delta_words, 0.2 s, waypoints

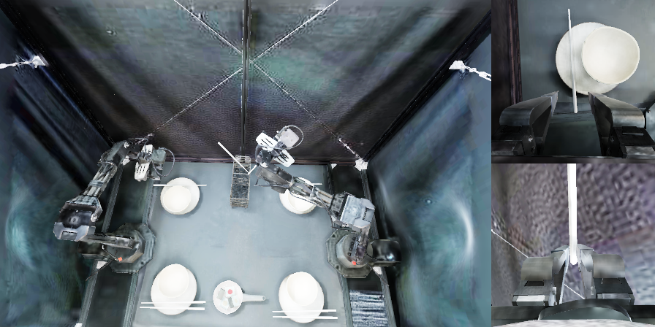R 163 893 562, 42 38 82, -76 -34 55, 6. L -345 1094 498, 38 93 -5, -6 -3 -100, 39. Camera 1248, 2 89 45, 100 -2 0

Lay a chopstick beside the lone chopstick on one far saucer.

R left 4 down 51 near 20 tipnear 28 ccw 24 tipright 12 close 6 L right 90 up 28 away 19 tipaway 21 cw 21 tipleft 12 open 1
